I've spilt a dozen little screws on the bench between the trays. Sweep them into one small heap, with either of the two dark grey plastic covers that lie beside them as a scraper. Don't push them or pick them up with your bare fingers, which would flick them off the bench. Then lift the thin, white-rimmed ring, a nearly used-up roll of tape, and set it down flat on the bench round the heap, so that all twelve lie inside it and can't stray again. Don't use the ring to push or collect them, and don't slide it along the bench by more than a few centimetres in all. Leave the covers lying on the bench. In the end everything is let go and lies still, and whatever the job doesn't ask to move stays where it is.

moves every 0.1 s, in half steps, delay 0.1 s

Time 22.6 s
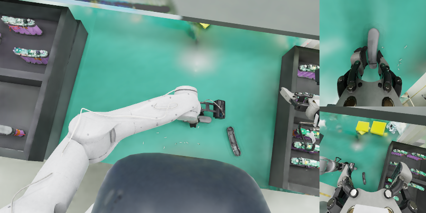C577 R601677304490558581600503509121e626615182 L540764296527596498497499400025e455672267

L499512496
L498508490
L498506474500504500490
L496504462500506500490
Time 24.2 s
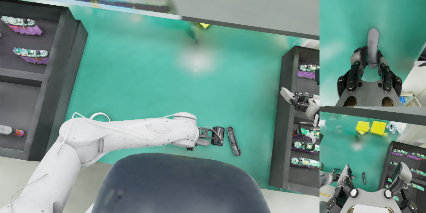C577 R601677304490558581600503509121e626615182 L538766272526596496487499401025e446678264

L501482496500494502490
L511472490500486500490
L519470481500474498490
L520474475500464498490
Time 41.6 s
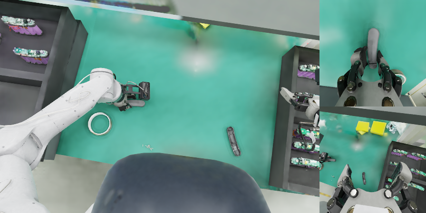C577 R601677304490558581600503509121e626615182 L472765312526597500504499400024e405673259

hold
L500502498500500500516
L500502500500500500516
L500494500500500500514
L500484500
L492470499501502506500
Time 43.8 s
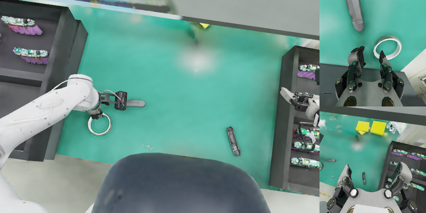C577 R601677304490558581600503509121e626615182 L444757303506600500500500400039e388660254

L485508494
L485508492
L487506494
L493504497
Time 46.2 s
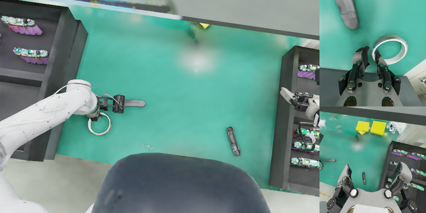C577 R601677304490558581600503509121e626615182 L441765302506600500500500400011e388661254

L499504496498500500494
L497504496498500500494
L497504496500500500494
L497502496
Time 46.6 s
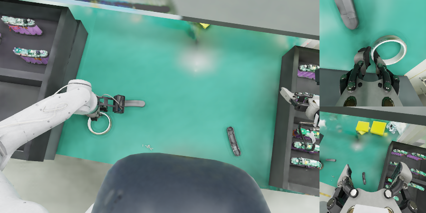C577 R601677304490558581600503509121e626615182 L441765302506600500500500400006e389661254

L499492496e497486507
L499482494e493482507
L535458480
L573440464
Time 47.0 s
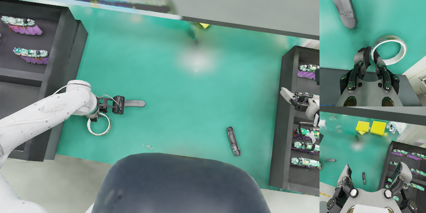C577 R601677304490558581600503509121e626615182 L442762300505600500500500400006e388659255

L563458472
L526482496
L501494508
L501494508
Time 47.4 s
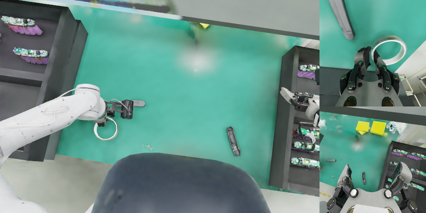C577 R601677304490558581600503509121e626615182 L450757295506600499499499400006e388658255

L501494508
L501496506
L501498504
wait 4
L524502486
L549504474
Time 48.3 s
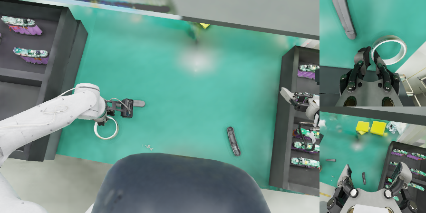C577 R601677304490558581600503509121e626615182 L451756296505600500500500400006e388659255

L569508459
L566510453
L565512450
L565512450
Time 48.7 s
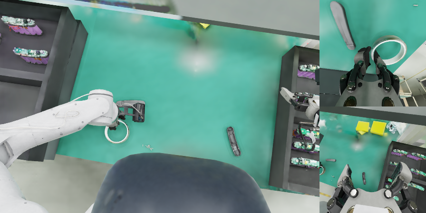C577 R601677304490558581600503509121e626615182 L463756291506600502501502400006e393663257

L565512452
L565512452
L563512452
L561512452
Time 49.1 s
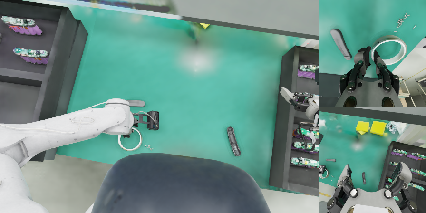C577 R601677304490558581600503509121e626615182 L475758284506600501501501400006e400668259

L539510466
L530512471e526504514
L526514474e527502518
L532510473
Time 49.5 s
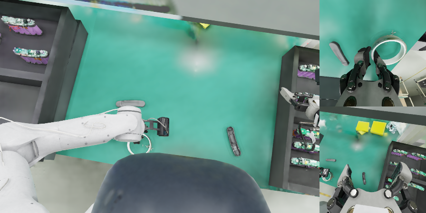C577 R601677304490558581600503509121e626615182 L484759278506600501501501400006e405671261

L525508478
L514506484
L506514487
L502520490
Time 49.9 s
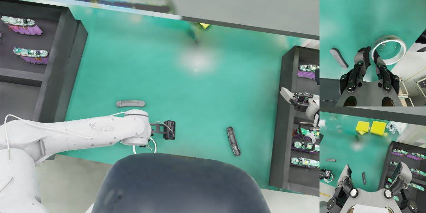C577 R601677304490558581600503509121e626615182 L489759276506600501500501400006e409672262

L502522488e512496510
L502520488e512494512
L500516490
L502516490
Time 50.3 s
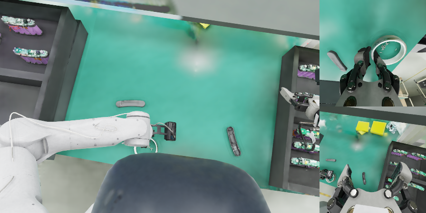C577 R601677304490558581600503509121e626615182 L489763276506600501500501400006e411672263

L502514490
L500510490
L498508490
L498506490
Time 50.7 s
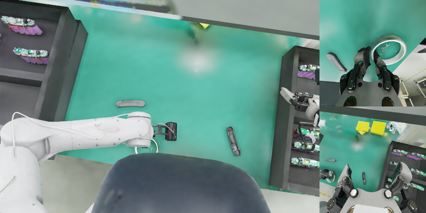C577 R601677304490558581600503509121e626615182 L490764275506600501500501400006e412672264

L497506490
L499504492
L499502496
hold
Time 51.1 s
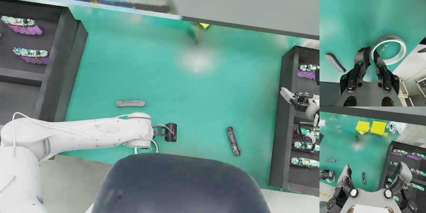C577 R601677304490558581600503509121e626615182 L490764274506600500500500400006e412672263

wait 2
L500502498500500500515
L500504500500500500515
L500492500500500500515
L500480500500500500506
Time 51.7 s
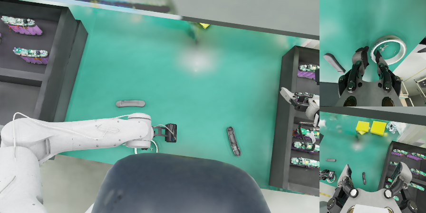C577 R601677304490558581600503509121e626615182 L490765274506600500499500400019e412672263

L498460502500500500505
L497444509
L480432527502498498515e471454521
L462430540502498498514e456440519
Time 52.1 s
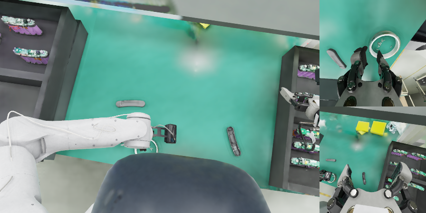C577 R601677304490558581600503509121e626615182 L489757273505600499499499400027e409669264

L441434550502500502524
L438438544502500502517
L439436550502498500525
L441436552502498498517
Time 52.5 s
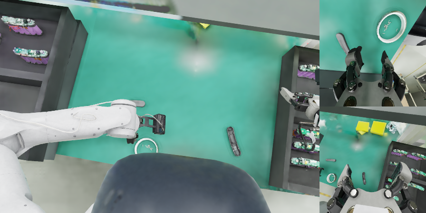C577 R601677304490558581600503509121e626615182 L477745280505600498499498400055e400659266

L465460538504498497511e469458499
L489482520e490476503
L498496502
hold
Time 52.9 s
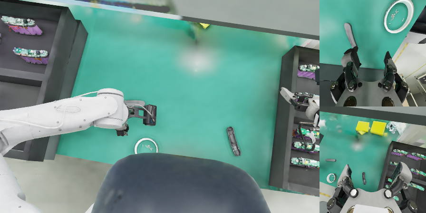C577 R601677304490558581600503509121e626615182 L472739286506600500499500400069e394652265

hold
hold
hold
hold
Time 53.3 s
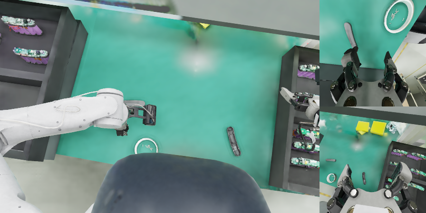C577 R601677304490558581600503509121e626615182 L471738286506600500499500400069e394652265

hold
hold
hold
hold
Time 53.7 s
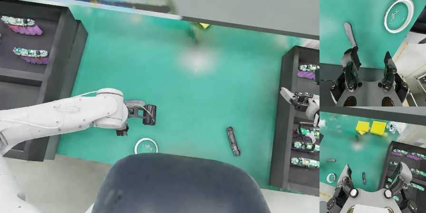C577 R601677304490558581600503509121e626615182 L471738286506600500499500400069e394652265

hold
hold
hold
hold
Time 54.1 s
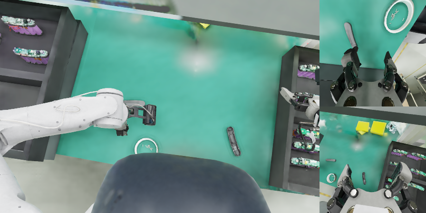C577 R601677304490558581600503509121e626615182 L471738286506600500499500400069e394652265

done
